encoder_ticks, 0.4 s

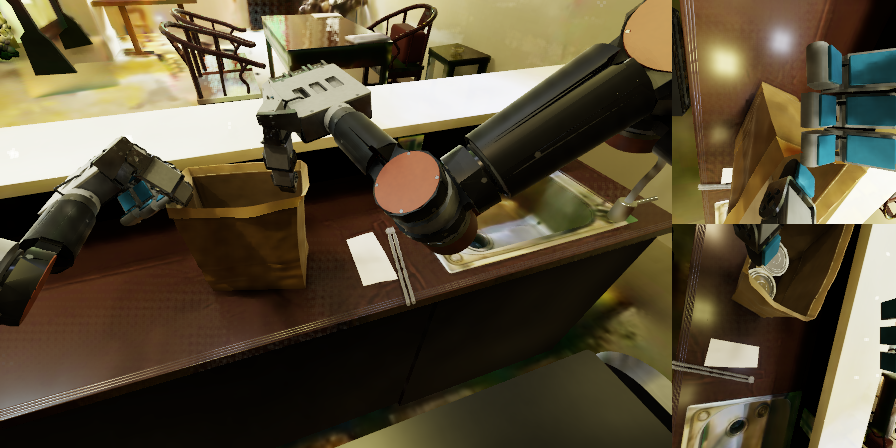R joints 15 96 140 88 8 -79 -58, 600 -102 300, 16 -7 -99, -89 42 -17, 138, tips -101 -34 149, -161 -197 129, -132 -215 127, -104 -234 124. L joints -147 -93 -48 101 19 -83 112, 625 97 240, -1 -50 -86, 84 47 -28, 0, tips -103 77 127, -76 78 102, -50 90 94, -25 104 83. Torso joints 422. Base. Head -18 42. Camera 124 -17 583, 71 -23 -67, -31 -95 0
2222,3136,3640,3055,2142,1152,1383,138,-101,-34,149,-161,-197,129,-132,-215,127,-104,-234,124,379,984,1498,3201,2265,1105,3321,0,-103,77,127,-76,78,102,-50,90,94,-25,104,83,422,0,0,2048,1844,2524

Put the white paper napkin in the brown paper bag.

2132,2992,3680,3156,1953,983,1337,142,-101,-34,149,-162,-198,129,-132,-216,127,-104,-235,124,379,984,1498,3201,2265,1105,3321,0,-103,77,127,-77,79,102,-49,89,93,-25,104,82,422,0,0,2048,1845,2522
